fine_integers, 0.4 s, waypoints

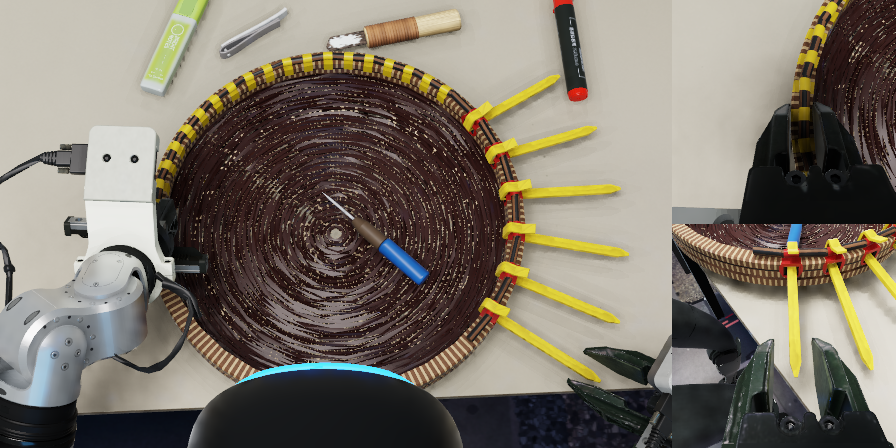R 188 -195 45, 48 77 -41, 84 -53 -2, 25. L 328 161 46, 74 -2 -68, -3 -100 1, 14. Camera -2 0 864, 36 1 -93, 1 -100 -1
18809,-19498,4531,-19930,-10819,-12699,2473,32833,16108,4631,28604,-337,12591,1434

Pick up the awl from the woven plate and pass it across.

22486,-14462,9186,-21275,-10697,-12126,2546,32830,16096,4627,28596,-360,12579,0
